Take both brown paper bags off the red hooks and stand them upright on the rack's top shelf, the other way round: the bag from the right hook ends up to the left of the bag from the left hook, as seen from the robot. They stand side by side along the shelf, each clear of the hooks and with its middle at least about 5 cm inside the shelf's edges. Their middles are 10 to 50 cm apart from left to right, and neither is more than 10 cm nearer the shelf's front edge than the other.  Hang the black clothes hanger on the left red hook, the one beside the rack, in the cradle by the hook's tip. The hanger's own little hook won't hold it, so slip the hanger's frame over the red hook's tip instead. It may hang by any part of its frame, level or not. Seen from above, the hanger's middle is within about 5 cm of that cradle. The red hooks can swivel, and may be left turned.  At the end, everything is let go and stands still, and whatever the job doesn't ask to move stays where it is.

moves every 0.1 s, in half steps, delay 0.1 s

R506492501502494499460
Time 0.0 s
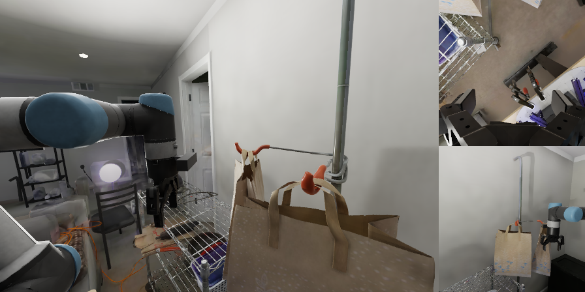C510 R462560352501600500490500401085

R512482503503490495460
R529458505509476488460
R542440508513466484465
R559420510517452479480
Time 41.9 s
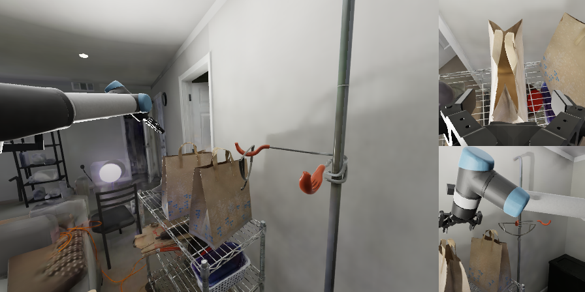C510 R421512479557573538552504414085

hold
hold
hold
hold
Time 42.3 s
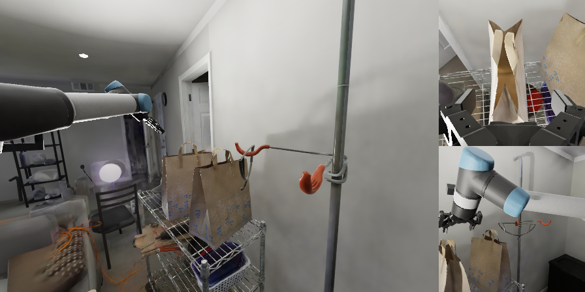C510 R421512479557573538552504414085

done
